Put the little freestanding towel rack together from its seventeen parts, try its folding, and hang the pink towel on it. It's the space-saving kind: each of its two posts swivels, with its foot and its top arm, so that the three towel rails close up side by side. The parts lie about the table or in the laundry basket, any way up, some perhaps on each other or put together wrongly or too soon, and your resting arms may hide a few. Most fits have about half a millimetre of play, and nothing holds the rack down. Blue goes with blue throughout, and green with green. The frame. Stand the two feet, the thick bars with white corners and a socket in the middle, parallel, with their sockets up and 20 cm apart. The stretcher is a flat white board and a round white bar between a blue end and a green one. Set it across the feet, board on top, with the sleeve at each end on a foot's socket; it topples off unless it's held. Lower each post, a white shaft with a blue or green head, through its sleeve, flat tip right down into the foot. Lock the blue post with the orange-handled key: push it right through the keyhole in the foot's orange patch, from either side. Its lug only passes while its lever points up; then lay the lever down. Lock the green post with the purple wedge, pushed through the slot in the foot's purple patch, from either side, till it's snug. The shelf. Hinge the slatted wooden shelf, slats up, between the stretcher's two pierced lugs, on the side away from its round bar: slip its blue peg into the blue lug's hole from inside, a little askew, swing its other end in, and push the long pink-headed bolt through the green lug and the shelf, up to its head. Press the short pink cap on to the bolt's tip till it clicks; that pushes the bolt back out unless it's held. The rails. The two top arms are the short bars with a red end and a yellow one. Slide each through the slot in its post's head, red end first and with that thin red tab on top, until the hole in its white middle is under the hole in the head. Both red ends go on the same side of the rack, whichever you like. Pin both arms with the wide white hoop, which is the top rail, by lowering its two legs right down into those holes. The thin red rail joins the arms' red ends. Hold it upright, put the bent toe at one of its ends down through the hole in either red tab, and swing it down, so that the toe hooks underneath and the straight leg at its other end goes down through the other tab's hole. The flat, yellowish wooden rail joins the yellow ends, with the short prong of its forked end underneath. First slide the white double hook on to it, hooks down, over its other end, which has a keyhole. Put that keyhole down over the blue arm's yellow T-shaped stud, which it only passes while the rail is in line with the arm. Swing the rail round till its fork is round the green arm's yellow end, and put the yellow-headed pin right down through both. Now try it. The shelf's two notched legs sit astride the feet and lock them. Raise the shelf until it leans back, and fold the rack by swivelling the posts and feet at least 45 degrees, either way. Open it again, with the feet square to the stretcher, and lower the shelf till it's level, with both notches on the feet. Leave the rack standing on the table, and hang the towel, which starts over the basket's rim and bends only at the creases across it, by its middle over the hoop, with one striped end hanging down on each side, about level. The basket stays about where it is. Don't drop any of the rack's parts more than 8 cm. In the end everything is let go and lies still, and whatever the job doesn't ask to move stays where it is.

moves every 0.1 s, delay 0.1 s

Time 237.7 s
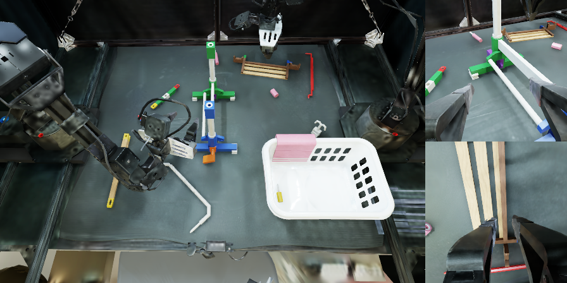C560 R544656421503600506523494597015 L480643351540513591592496460059

R493493504502498502500
R495493504
R496493504
R496493503
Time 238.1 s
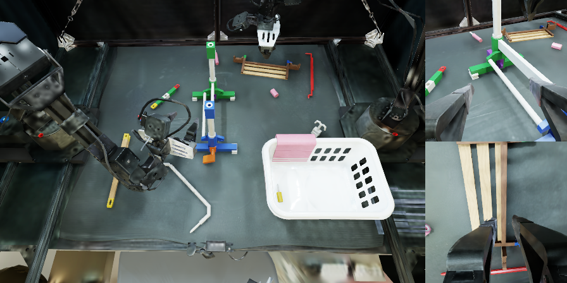C560 R543656421503600506520493598015 L480643351540513591592496460059

R496493504
R496493503
R497494502
R498495502
R499496501
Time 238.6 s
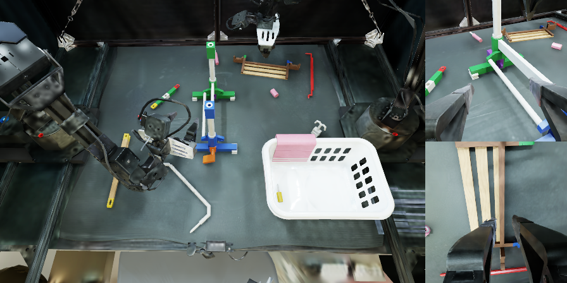C560 R542655422502600507520493598015 L480643351540513591592496460059

R500497500
R500497501
hold
hold
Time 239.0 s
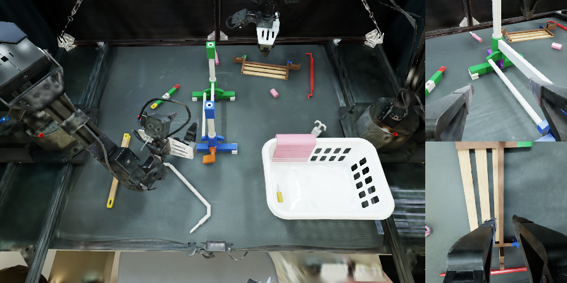C560 R542654422502600507519493598015 L480643351540513591592496460059

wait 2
R500510501
R500518502
R501521501
R504525499498500498500
R505525497497500497500
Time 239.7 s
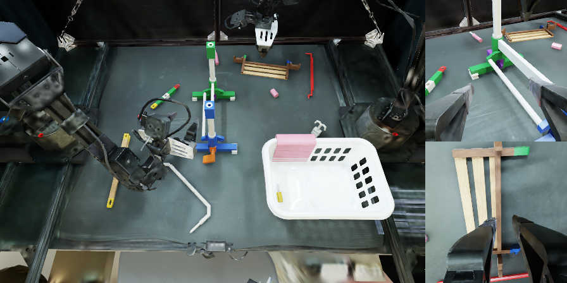C560 R540656423499600509519491598015 L480643351540513591592496460059

R506524498497500497500
R506522497497500498500
R506517497
R507518497498501498500
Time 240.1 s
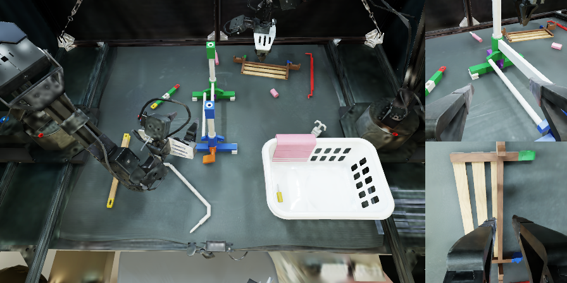C560 R540660423499600508518492598015 L480643351540513591592496460059

R507518497498501497500
R508519497498501497500
R507519497498501497500
R507516497498501498500
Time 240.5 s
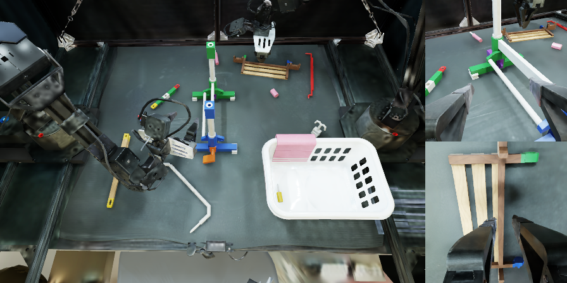C560 R540663423499600508518492598015 L480643351540513591592496460059

R507514497498501498500
R507512496498501498500
R508512497498501497500
R507511497498501497500
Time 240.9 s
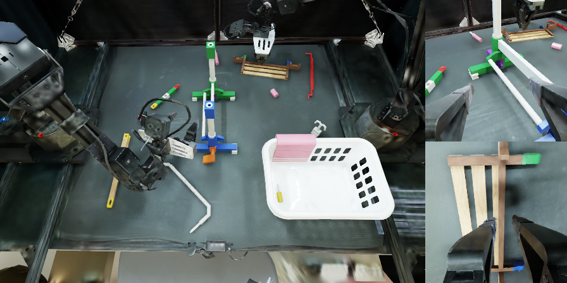C560 R540664424499600509518492598015 L480643351540513591592496460059

R507511497498501498500
R506507497
R504504498
R502503499
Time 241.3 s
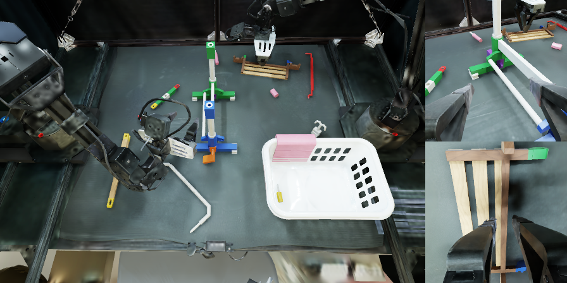C560 R541666423501600507518493598015 L480643351540513591592496460059

hold
hold
hold
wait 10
R500500501500500500486
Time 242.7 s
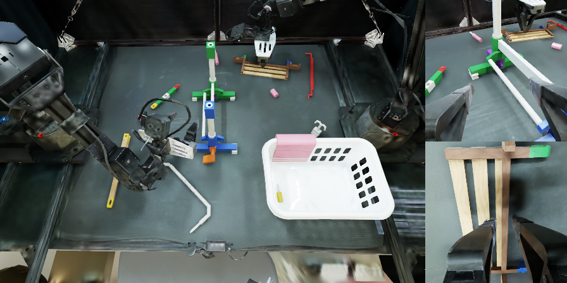C560 R542666423501600507518493598015 L480643351540513591592496460059

R501501500499500499486
R500500501500500500495
R500500500500500500495
R500500501500500500495
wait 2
R500493500
R500485501
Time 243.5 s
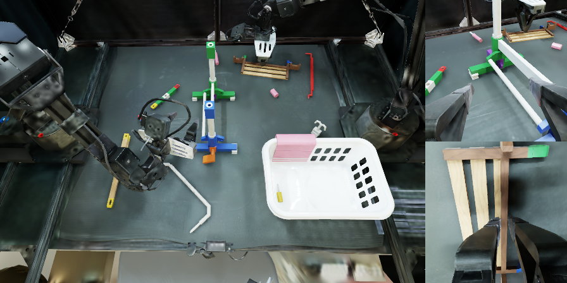C560 R542666422501600506519493598006 L480643351540513591592496460059

R499478501
R497472503
R495476504502500502495
R495483504502499502495
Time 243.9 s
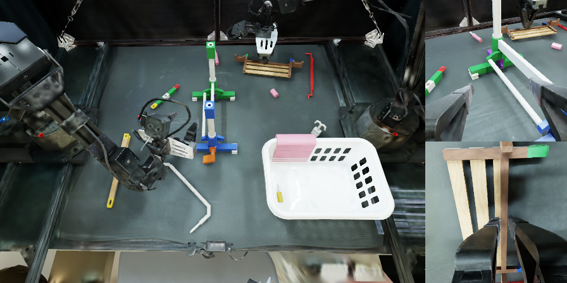C560 R543663422504600504519495598006 L480643351540513591592496460059

R496488503502499502495
R495489502502499502495
R495489503502499503495
R495489503502499503495
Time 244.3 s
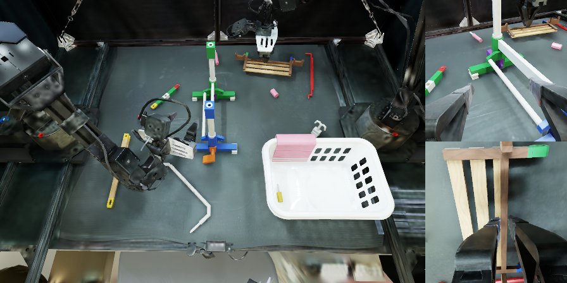C560 R543662422504600504519495598006 L480643351540513591592496460059

R496492502
R497496502
R498497501
hold
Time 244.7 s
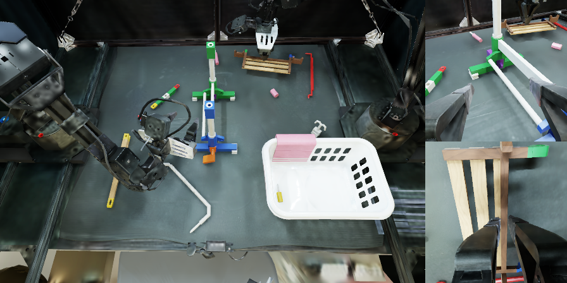C560 R542659422502600506519494598006 L480643351540513591592496460059

hold
hold
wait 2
R500487500 L503503512492501501500
R501474500 L506506524484502502500
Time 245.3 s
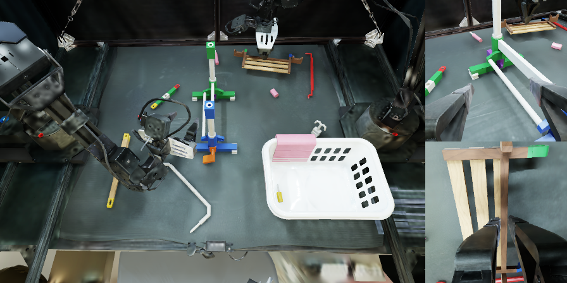C560 R542659423501600506518494598006 L480643351540514590592496460059

R497464499505504502495 L507506533479502501500
R494462497510508505495 L506505534478502500500
R491465495513511509495 L505504529479503500500
R488472489514511511495 L503504526479504499500
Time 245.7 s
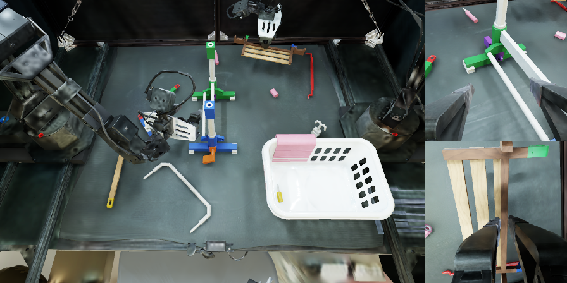C560 R540646424497599514526487596006 L482645360543535583590486460059

R490479490513511512495 L503503523479505498500
R490482492512510512495 L503502521479505498500
R492485498512510513495 L504500518479506496500
R494488502512510514495 L504499517480507495500
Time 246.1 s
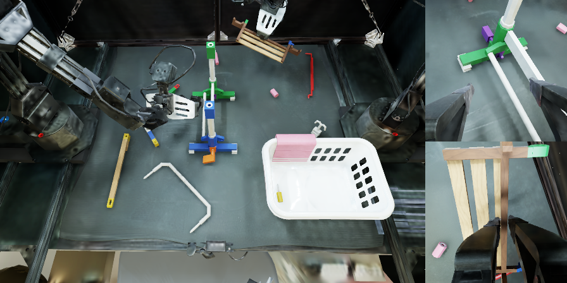C560 R536636422484593532543478587007 L483646368548554569588472461059

R495490506511509515495 L505496515481508494500
R496490509511509516495 L506493514482508494500
R496490511510508517495 L507488513483509492500
R496491512510507517495 L507486511483510491500
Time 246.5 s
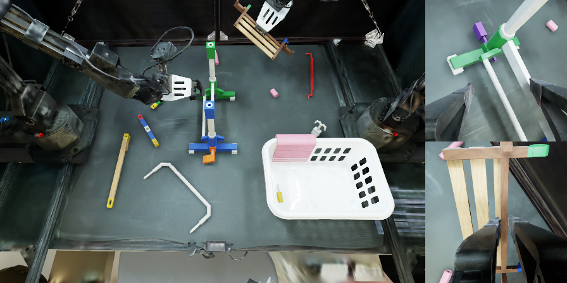C560 R534630425471583548559476577007 L485644374558564550581456462059

R498492512509505518495 L505480512484511489500
R499492512508504519495 L504476512485512488500
R498493510506503520495 L503472510487513487500
R497493508505501520495 L502469510488512486500
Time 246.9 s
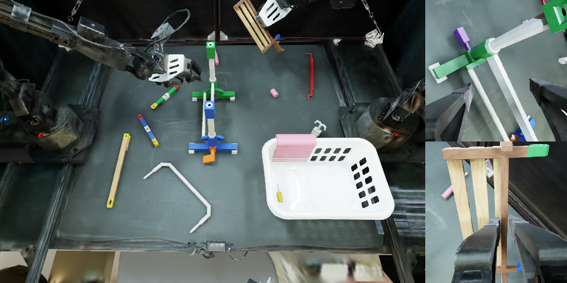C560 R532624430455567559569484570007 L487637378572563529569438462059

R495496502503498520495 L501466510490513485500
R493498497501496521495 L501463511492514484500
R491499492498495521495 L503461513495514483500
R488500488496494521495 L507457516497514482500
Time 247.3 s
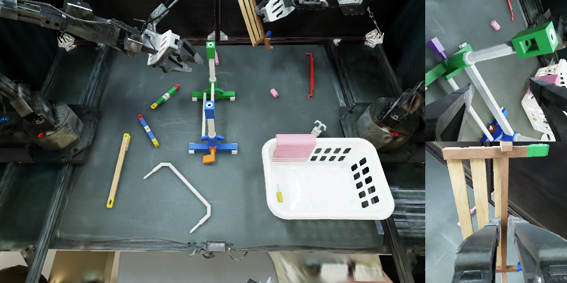C560 R530618431438550561570501571007 L487627382585552510551424461059

R492505491496495512495 L507468511498509487500
R493507490495495510495 L512474517500507487500
R491508487493493511494 L519476521502508486500
R492509488493494510494 L519477523502507487500
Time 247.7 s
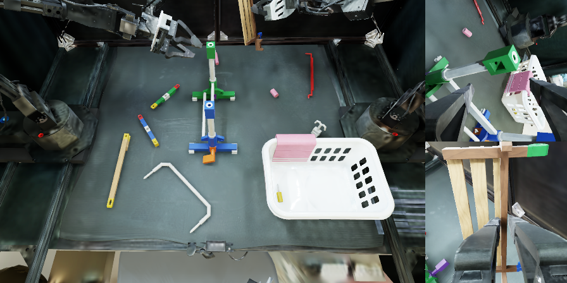C560 R526615428426538555564517575007 L489617386593538499533417456059

R491512487492493510495 L518477529503505486500
R489514485491493510494 L519477532504505484500
R491514487491494509495 L517478531504504485500
R489514486489493511495 L511485521502502490500
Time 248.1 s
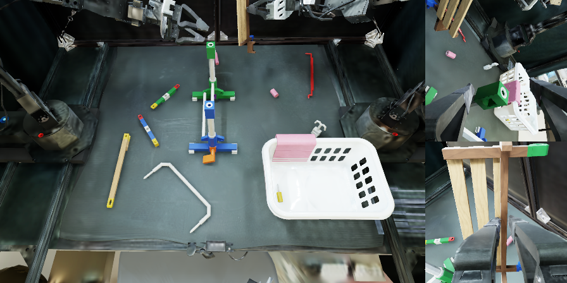C560 R522613424416529547554531578007 L494611395597524493517415450059

R487513484486491513495 L506490510501501495500
R487513483484490514494 L504493504500500497500
R486512483484490515494 L503493504
R487513485484490514495 L503493503
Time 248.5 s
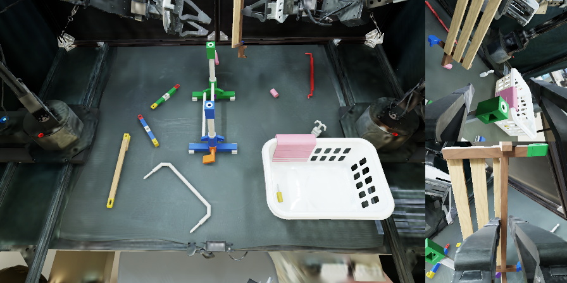C560 R517612418408518535539550578007 L496609398598519492513415450059

R488511486484490515495 L503494504
R490509488484491515494 L502496503
R492508490485492514494 L501498503
R494507493489494509495 L501499502
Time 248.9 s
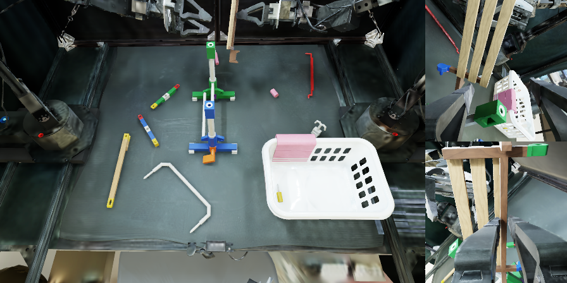C560 R513612413402504522518568571007 L497608399598518492511414450059

R496507494489494508495 L500499501
R497505495488494509494
R497505496489494509494
R498504496488494510495
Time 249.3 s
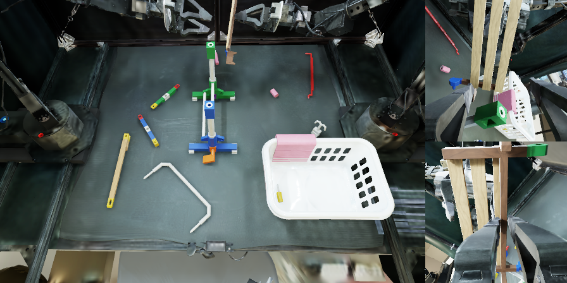C560 R512610411401494514504577563007 L497608399598517492511414450059

R500503496487493512495
R501504497489494510495
R500506500494497505494
R500507501497499501494
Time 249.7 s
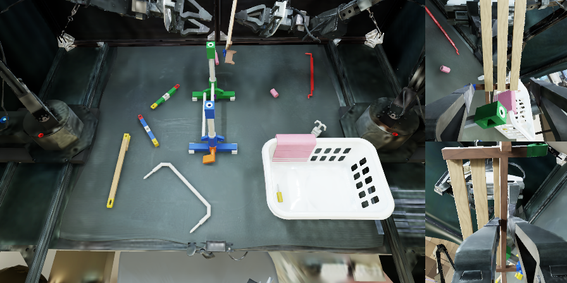C560 R512609409402482508490584554007 L497608399598517492511414450059

R500508501
R500509501
R500508502
R500506501
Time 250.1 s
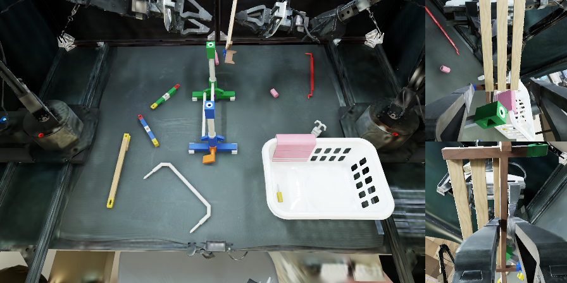C560 R512609409402482508489584553007 L497608399598517492511414450059

R500504501
R500503500
hold
hold
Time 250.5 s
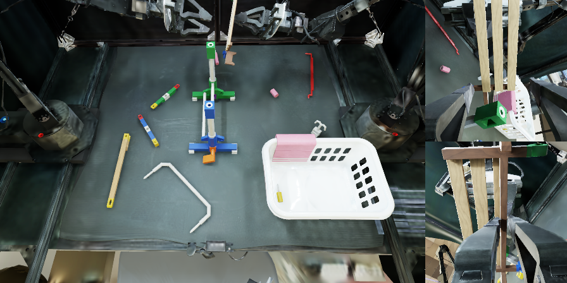C560 R512611409402482508489585552007 L497608399598517492511414450059

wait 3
L508501499
L515502498
L519505497
L515507496
